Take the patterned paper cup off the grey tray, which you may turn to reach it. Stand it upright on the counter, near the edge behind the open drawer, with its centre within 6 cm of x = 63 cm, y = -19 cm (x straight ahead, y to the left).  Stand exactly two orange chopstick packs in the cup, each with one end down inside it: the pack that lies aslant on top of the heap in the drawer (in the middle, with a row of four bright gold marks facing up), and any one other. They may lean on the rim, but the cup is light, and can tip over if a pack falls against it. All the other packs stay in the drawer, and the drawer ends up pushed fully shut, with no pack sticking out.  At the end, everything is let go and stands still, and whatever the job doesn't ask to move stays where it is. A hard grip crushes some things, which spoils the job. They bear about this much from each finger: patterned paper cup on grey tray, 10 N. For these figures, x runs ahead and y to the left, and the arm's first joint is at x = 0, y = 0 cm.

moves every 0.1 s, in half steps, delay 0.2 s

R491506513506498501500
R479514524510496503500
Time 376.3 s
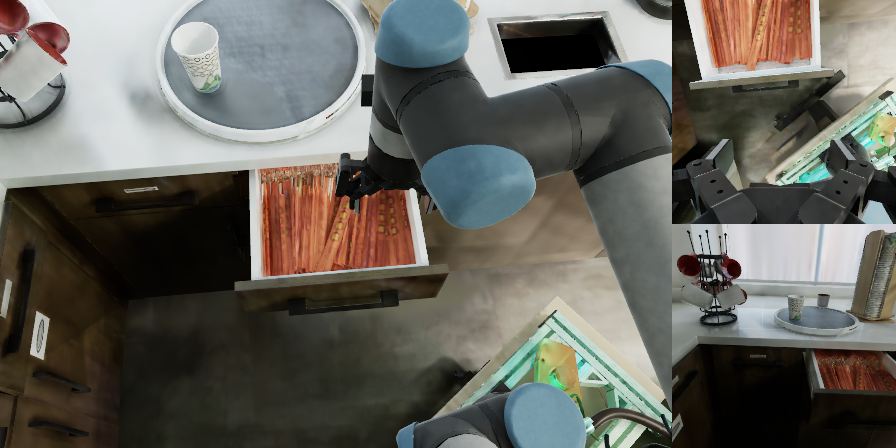C564 R516655328500600496600500500085

R454532556521490506500
R434546578531488509500
R418558598539484510500
R415562600541484510500
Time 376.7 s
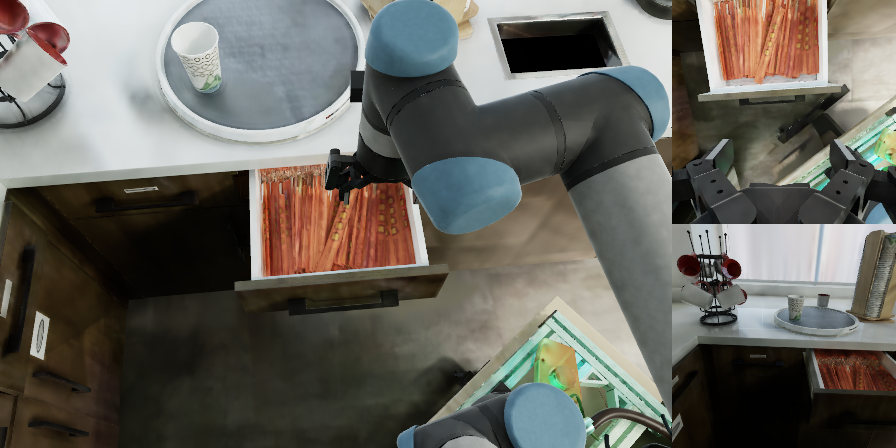C564 R510658335498600506600502503085

R413564602541482510500
R413564602541482510500
R413564602541482510500
R413564600541482510500
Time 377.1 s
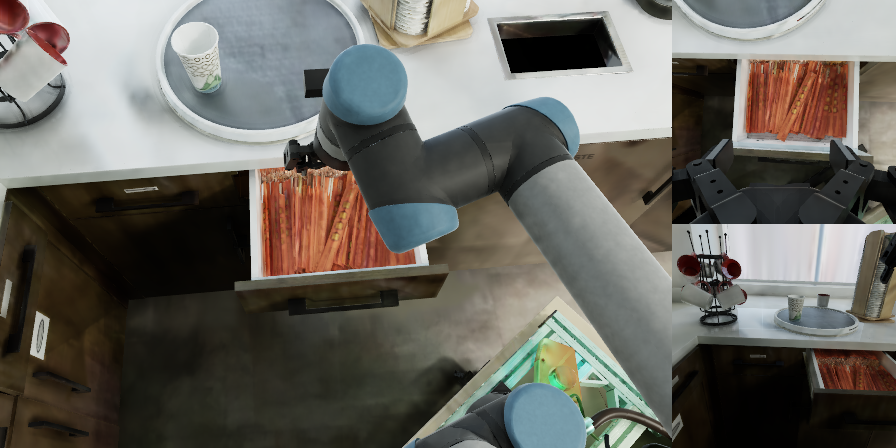C564 R493669357487593535598508517085

R413564600541482510500
R413564600541482510500
R413566602541482510500
R413566600541482510500
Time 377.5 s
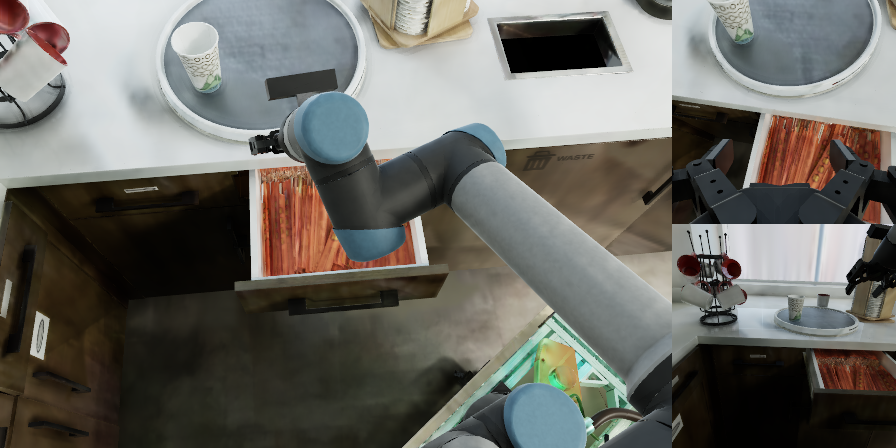C564 R478678373477581554596508528085

R413566600541482510500
R414564598541482510500
R416562598539484510500
R416560598537484510500
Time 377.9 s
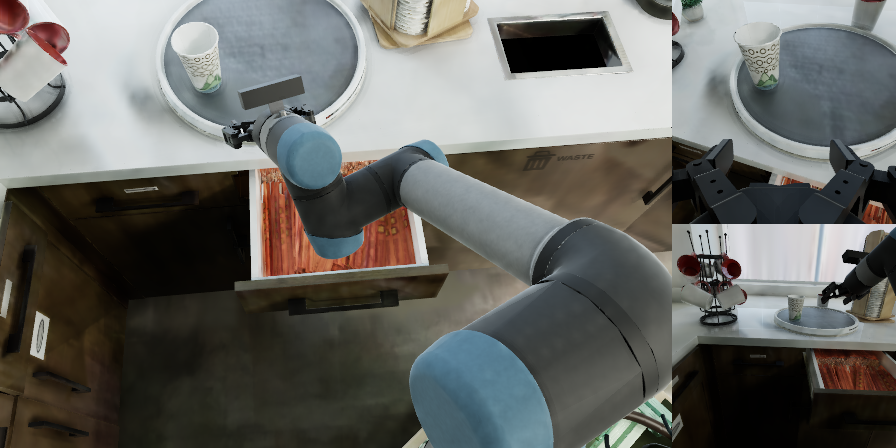C564 R462688392464561571591506541085

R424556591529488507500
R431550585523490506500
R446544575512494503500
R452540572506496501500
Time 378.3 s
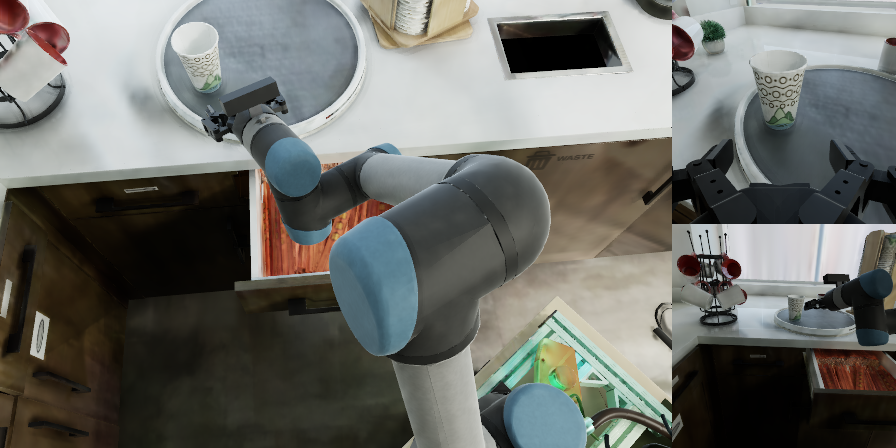C564 R448697410455541579587501550085

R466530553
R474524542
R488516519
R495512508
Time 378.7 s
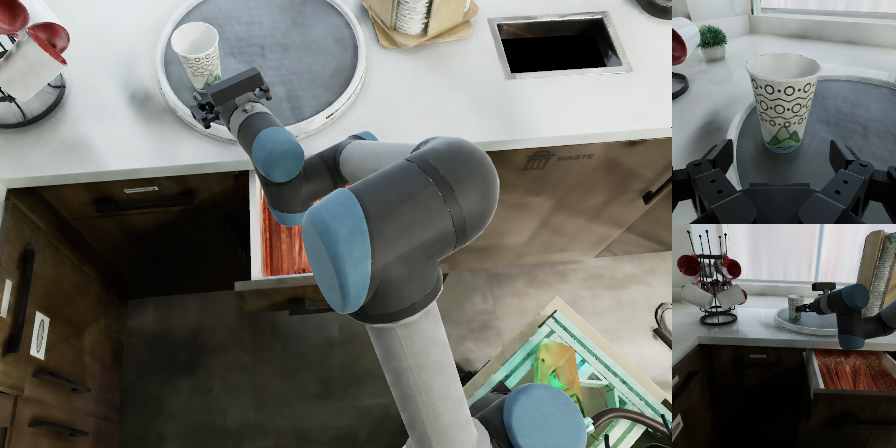C564 R440703422452537580586499551085

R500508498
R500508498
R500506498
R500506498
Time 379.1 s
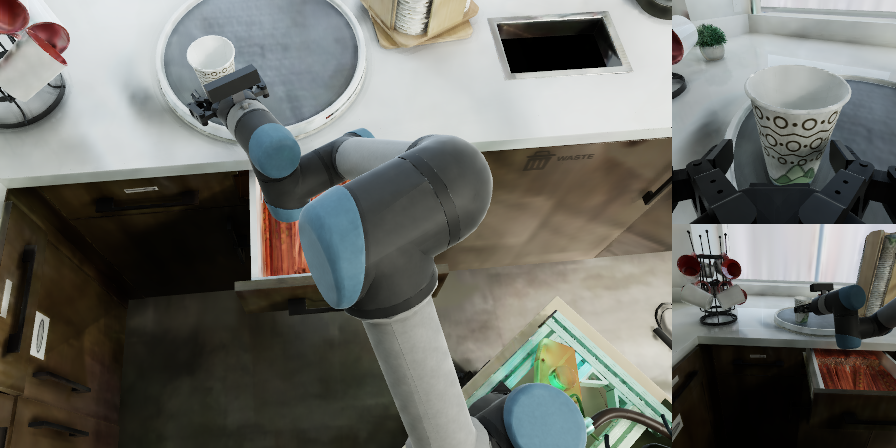C564 R439704424452537580586499551085

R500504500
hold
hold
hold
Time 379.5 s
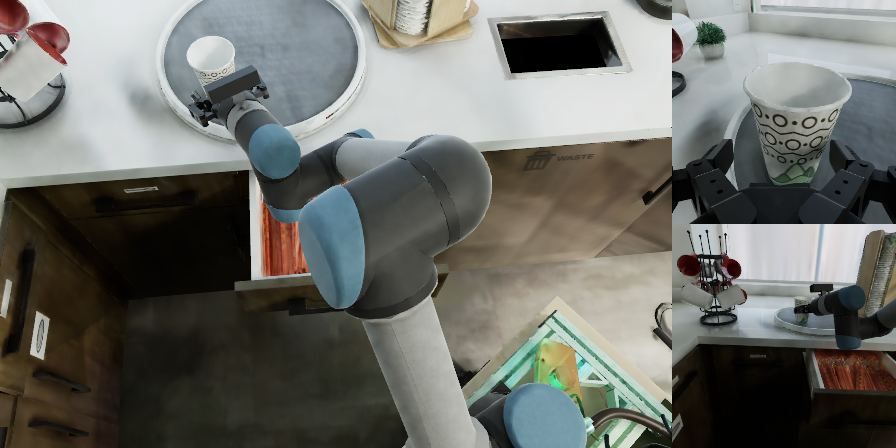C564 R439704424452537580586499551085

hold
R502502500
R502504502
R505508507
R507512513500502500500
R508512517
R506512519500504502500
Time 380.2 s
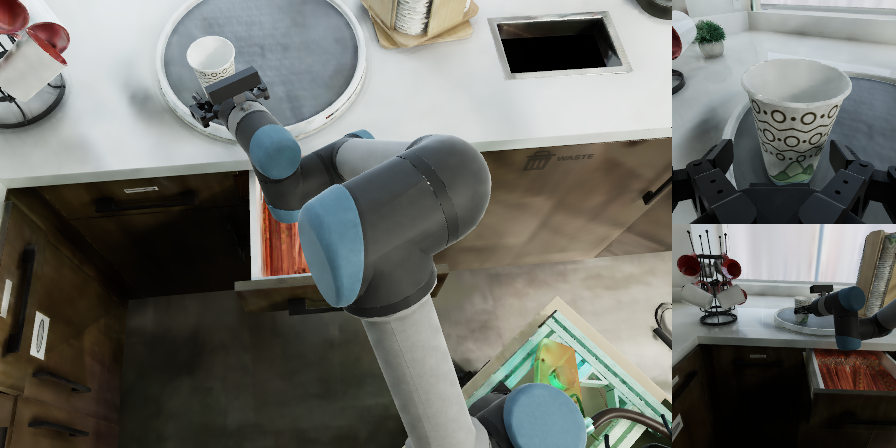C564 R439706424453538580586499551085

R498506524
R491502529
R484498535
R484498535
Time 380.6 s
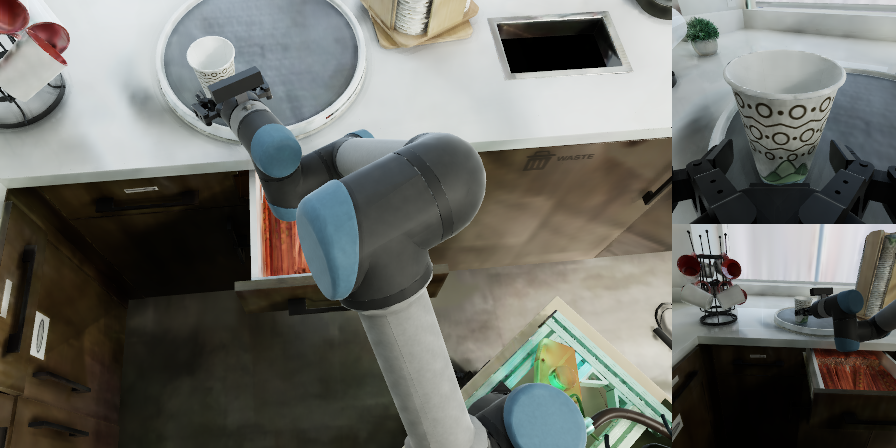C564 R439708427454538580587500550085

R487498529
R490498521
R495498512
R497496506
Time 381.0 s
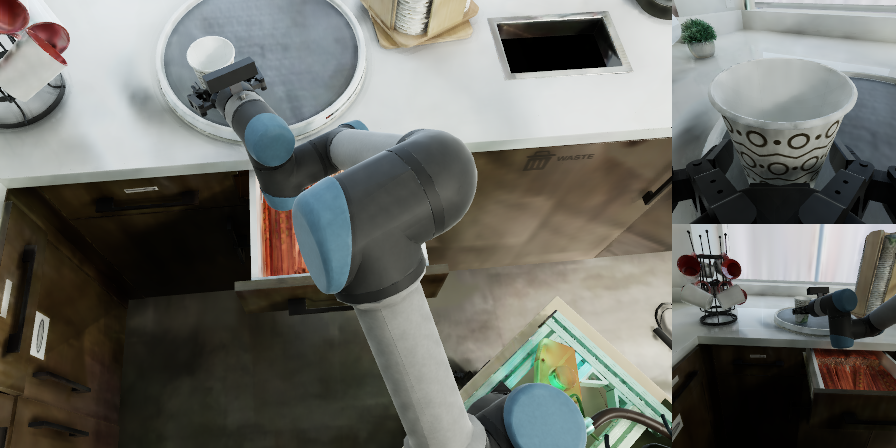C564 R437708433454538580587500550085

hold
hold
R502496502
R502496502
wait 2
R500498500500500500495
R500498500500500500495
R500496500500500500495
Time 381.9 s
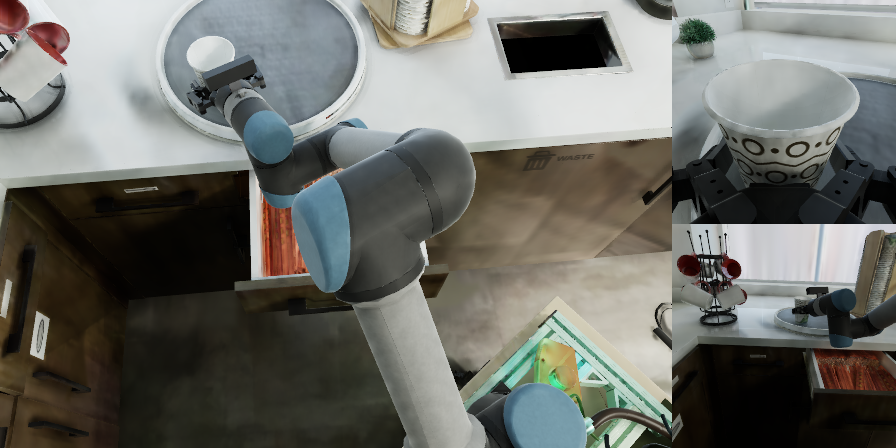C564 R436708434454538580587500550085

hold
hold
hold
hold
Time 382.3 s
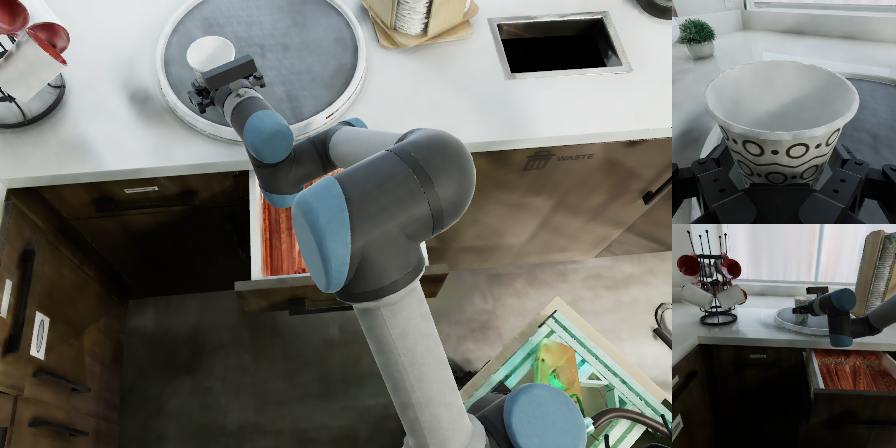C564 R436708434454538580587500550080

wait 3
R500496500
R500492502
R500482502
R500474502
R500458500
R500446500
R500446500
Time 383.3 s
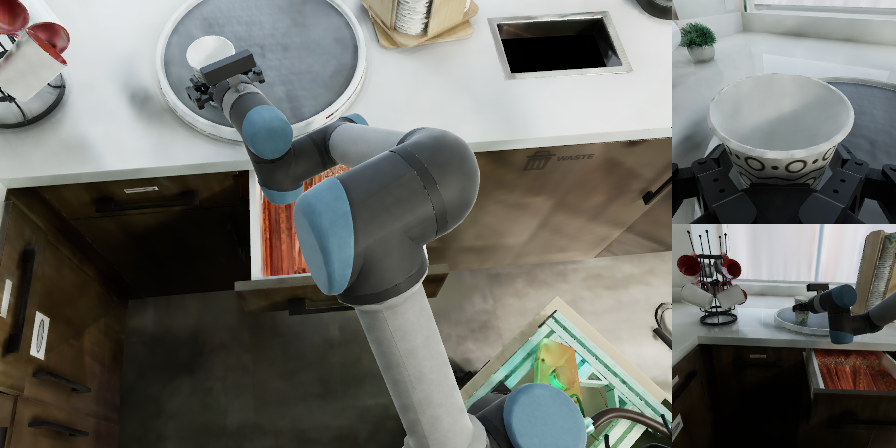C564 R436703434454538580587500550080

R500456500
R500476500
R500490500
hold
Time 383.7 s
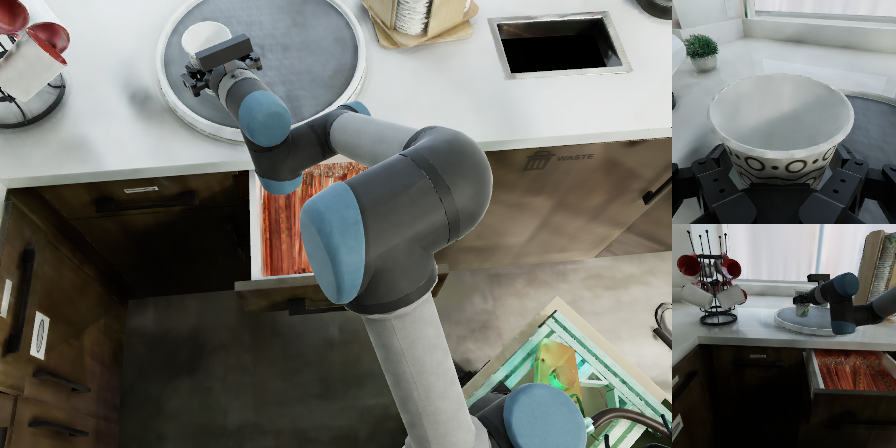C564 R436696434454538580587500550080

hold
R512500499
R526500497500504500500
R563500490500508500500
R590502487500512500500
R614502484500516500500
